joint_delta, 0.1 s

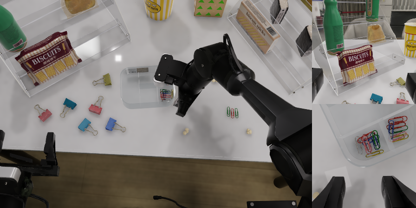R joints 29 113 -83 11 52 -45, 339 -50 67, 5 23 -97, 96 -29 -2, 37. L joints -3 3 0 -1 7 0, 180 289 178, 100 -1 -3, -1 -100 -6, 90. Camera 7 6 850, 36 1 -93, 4 -100 0

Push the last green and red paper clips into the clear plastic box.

R468457586478439601501
